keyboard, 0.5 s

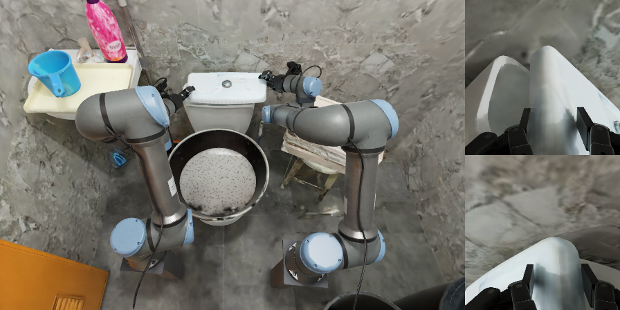R 161 893 961, -54 51 67, 64 77 -6, 49. L -192 899 888, 41 34 85, 64 -77 0, 47. Camera 1666, 1 86 51, 100 -1 0

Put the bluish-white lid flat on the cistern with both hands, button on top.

R> a21 f7 w9 x37 L> a21 f7 w7 q1 x38
